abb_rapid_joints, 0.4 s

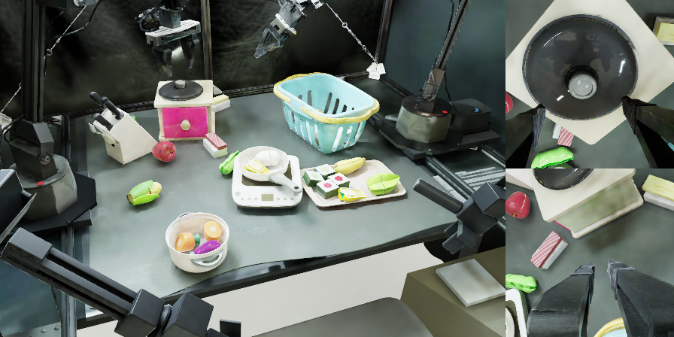R joints -42 -8 27 39 34 -25, 230 -90 209, 16 72 -68, 78 -51 -36, 9. L joints 39 18 -14 -1 85 -84, 271 116 178, -1 0 -100, 53 -85 -1, 58. Camera -880 302 635, 79 -27 -56, -32 -95 0
T_ROB_R: MoveAbsJ [-42.3,-8.1,27.1,39.2,33.7,-25.1], vmax, fine, tool0;
T_ROB_R: g_MoveTo 8.8;
T_ROB_L: MoveAbsJ [38.5,18.1,-13.5,-0.5,85.4,-84.4], vmax, fine, tool0;
T_ROB_L: g_MoveTo 58.4;

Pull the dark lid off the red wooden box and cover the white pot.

T_ROB_R: g_MoveTo 8.2;
T_ROB_L: MoveAbsJ [38.9,18.1,-13.6,-0.5,85.6,-84.0], vmax, fine, tool0;
T_ROB_L: g_MoveTo 59.2;
